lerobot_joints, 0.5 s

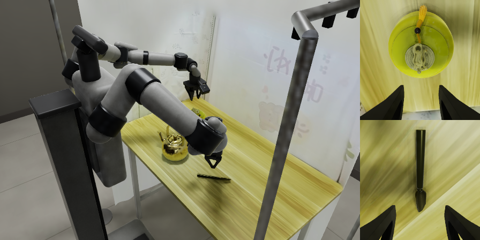R joints -47 62 -71 -114 -33 7 -64, 375 -182 101, 3 -2 -100, 75 66 1, 50. L joints -53 33 -50 -80 -25 23 -82, 553 178 183, 2 0 -100, -99 13 -2, 37. Camera -281 -845 945, 48 67 -56, 81 -59 0
{"right_j1.pos": -47.3, "right_j2.pos": 61.6, "right_j3.pos": -70.9, "right_j4.pos": -114.1, "right_j5.pos": -33.0, "right_j6.pos": 7.0, "right_j7.pos": -64.2, "right_grip.pos": 55, "left_j1.pos": -53.2, "left_j2.pos": 32.9, "left_j3.pos": -49.9, "left_j4.pos": -79.9, "left_j5.pos": -24.9, "left_j6.pos": 23.4, "left_j7.pos": -81.6, "left_grip.pos": 41}

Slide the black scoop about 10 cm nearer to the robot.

{"done": true}
